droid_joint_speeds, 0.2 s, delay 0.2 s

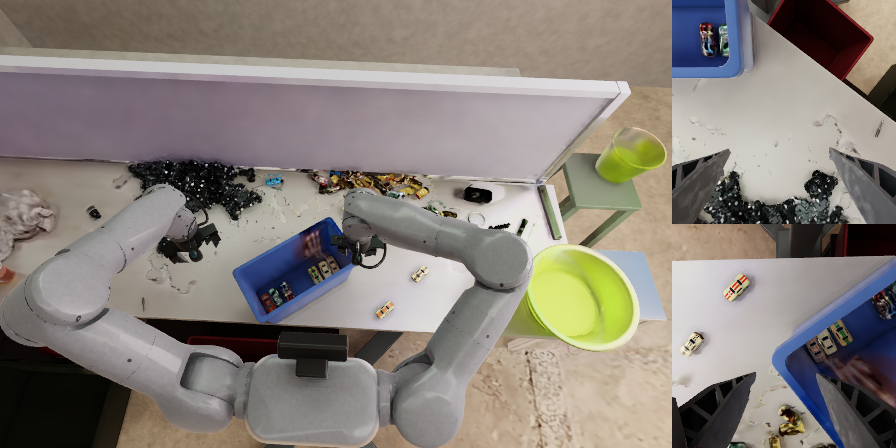R joints 27 -59 -33 -104 10 -25 67, 373 -82 244, -1 0 -100, 3 100 0, 50. L joints 112 51 -84 -106 -12 -36 -40, 351 357 261, 0 0 -100, -57 82 0, 82. Camera -13 -34 1224, 44 1 -90, 5 -100 1

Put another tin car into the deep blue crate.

[-0.11, 0.52, -0.31, 0.17, -0.24, 0.10, -0.15, 0.40, 0.00, 0.00, 0.00, 0.00, 0.00, 0.00, 0.00, 0.00]
